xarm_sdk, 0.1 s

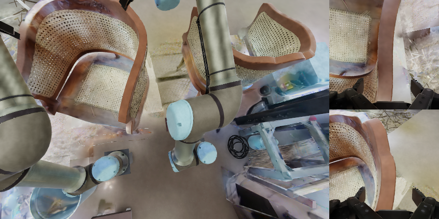R 703 40 867, 38 37 -85, 70 -71 0, 88. L 613 572 814, 28 -7 -96, 23 97 0, 88. Camera 79 7 1313, 25 -10 -96, -14 -99 7
right.set_servo_cartesian([703.4, 40.0, 867.5, -180.0, -32.0, 44.4])
right.set_gripper_position(850)
left.set_servo_cartesian([613.4, 572.1, 814.3, -179.9, 16.7, 166.9])
left.set_gripper_position(850)

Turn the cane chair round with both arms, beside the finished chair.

right.set_servo_cartesian([705.5, 43.1, 859.6, -180.0, -32.1, 44.4])
right.set_gripper_position(849)
left.set_servo_cartesian([615.3, 571.2, 806.2, -179.8, 16.6, 166.9])
